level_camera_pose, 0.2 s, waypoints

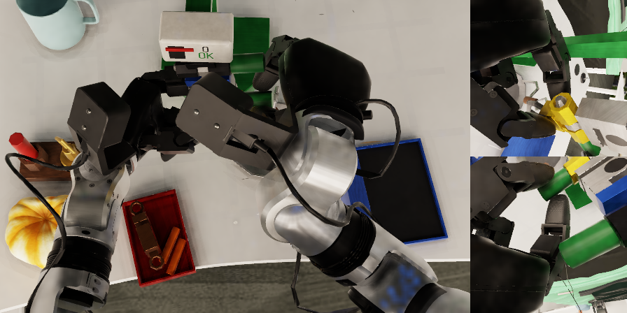R 30 558 270, -37 91 21, 7 -20 98, 16, tips 4 72 129, 2 95 125, -44 44 62. L -17 597 274, 100 3 -4, -4 -1 -100, 17, tips 17 -70 128, 17 -90 131, -33 -36 59. Camera 777, 0 94 35, 100 0 0
R508640318463591521507480598016t500500500i500500500m500500500 L496649318600503496496499400017t500500500i500500500m500500500

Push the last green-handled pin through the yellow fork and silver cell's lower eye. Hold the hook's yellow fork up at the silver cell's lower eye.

R511640318463591521507480598028t500498501i500501500 L496649318600503495495499400000
